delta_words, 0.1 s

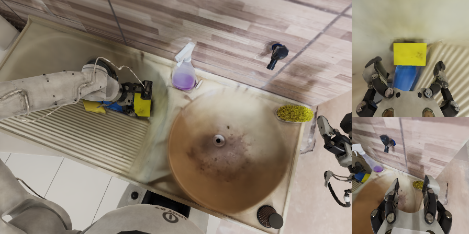R 379 439 112, -9 31 95, 100 0 9, 63. L -160 771 268, 40 91 7, -2 8 -100, 120. Camera 705, 0 97 25, 100 0 0

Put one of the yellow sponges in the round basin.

R right 1 up 2 away 2 tipaway 0 close 1 L right 2 down 2 tipaway 0
